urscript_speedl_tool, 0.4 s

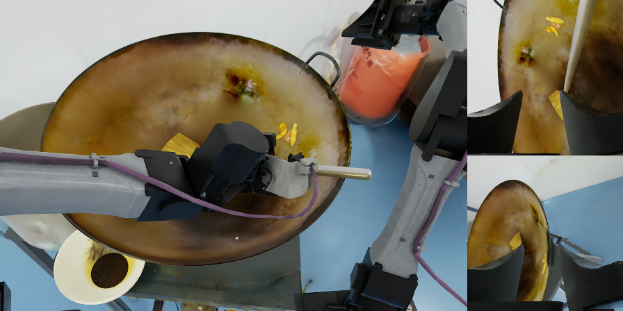R 284 389 683, -67 36 65, 70 59 40, 50. L 40 467 400, 49 42 76, 10 84 -54, 54. Camera 1418, 3 77 64, 100 -4 0

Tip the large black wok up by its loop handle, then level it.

speedl(in_tool([-0.001, 0.002, -0.001, 0.00, 0.00, 0.00]), a=5) # right
rq_move(109) # right
speedl(in_tool([-0.003, 0.003, 0.001, 0.00, 0.00, 0.00]), a=5) # left
rq_move(95) # left
